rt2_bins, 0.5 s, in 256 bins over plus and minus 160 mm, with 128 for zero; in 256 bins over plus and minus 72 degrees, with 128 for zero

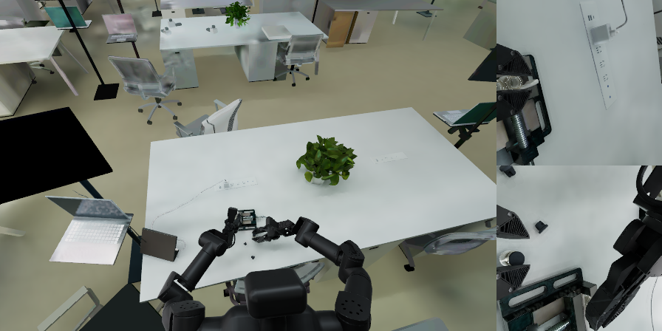R 498 0 35, 8 77 -64, 99 -11 0, 33. L 611 104 67, 79 -18 -58, -22 -98 0, 19. Camera -50 78 1301, 65 -3 -76, -3 -100 2

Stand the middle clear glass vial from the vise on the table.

0 127 127 145 128 128 128 174 128 128 149 128 128 128 255
